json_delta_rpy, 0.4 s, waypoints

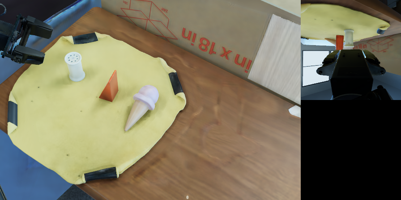R 276 276 75, 48 -77 -42, 85 53 1, 55. Camera 13 -152 549, 47 35 -81, 59 -81 0

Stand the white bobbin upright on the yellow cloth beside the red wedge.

{"arm": {"position": {"x": -0.5, "y": -0.4, "z": 1.6}, "rotation": {"roll": 0.0, "pitch": 0.1, "yaw": -0.2}, "grip": 1.00}}
